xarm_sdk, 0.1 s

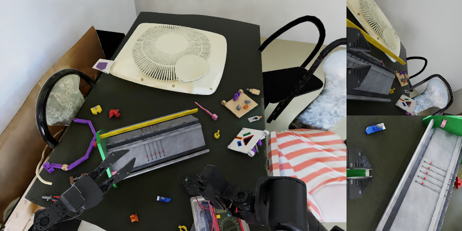R 346 -5 30, 50 50 -71, 71 -71 0, 13. L 402 185 181, 67 -71 -19, -69 -52 -50, 26. Camera 142 78 750, 57 -8 -82, -13 -99 0
right.set_servo_cartesian([346.3, -5.5, 30.0, -180.0, -44.6, 45.2])
right.set_gripper_position(102)
left.set_servo_cartesian([402.1, 185.3, 181.1, -111.2, -57.7, -118.5])
left.set_gripper_position(201)

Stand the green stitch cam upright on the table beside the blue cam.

right.set_servo_cartesian([346.3, -5.5, 29.9, -180.0, -44.7, 45.1])
right.set_gripper_position(0)
left.set_servo_cartesian([392.3, 166.7, 174.6, -110.4, -54.6, -123.4])
left.set_gripper_position(188)
